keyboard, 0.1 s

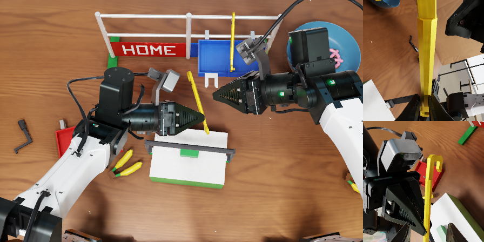R 78 648 286, -86 49 13, 47 67 58, 30. L 30 696 254, 97 24 8, 25 -87 -43, 7. Camera 901, -1 94 33, 100 1 0

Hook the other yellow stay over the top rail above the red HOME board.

L> x7
